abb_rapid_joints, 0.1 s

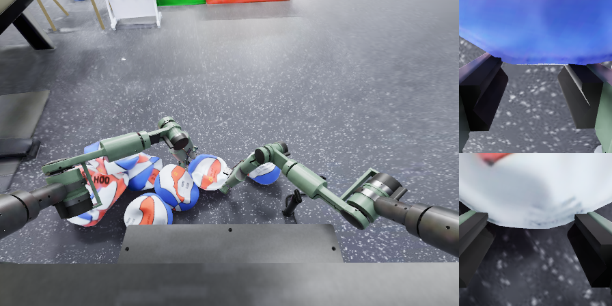R joints 137 -101 -111 -34 31 55 -33, 576 16 42, 18 36 -92, 87 -49 -2, 53. L joints 41 91 -34 -46 -38 61 65, 680 181 78, 23 -8 -97, -85 47 -24, 36. Torso joints 60. Base. Camera 107 2 927, 59 0 -81, 0 -100 0
T_ROB_R: MoveAbsJ [137.1,-101.3,-111.2,-34.0,31.3,55.4,-32.5], vmax, fine, tool0;
T_ROB_R: g_MoveTo 53.4;
T_ROB_L: MoveAbsJ [40.6,91.3,-33.5,-45.6,-38.0,61.3,64.7], vmax, fine, tool0;
T_ROB_L: g_MoveTo 36.1;
Set_torso [60.4];
Set_base [0.0,0.0,0.0];

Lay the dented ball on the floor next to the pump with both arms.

T_ROB_R: MoveAbsJ [136.2,-99.8,-113.7,-40.2,31.9,59.1,-28.8], vmax, fine, tool0;
T_ROB_R: g_MoveTo 54.0;
T_ROB_L: MoveAbsJ [40.7,90.1,-34.0,-50.3,-37.2,64.6,62.7], vmax, fine, tool0;
T_ROB_L: g_MoveTo 37.3;
Set_base [0.0,-0.1,0.0];
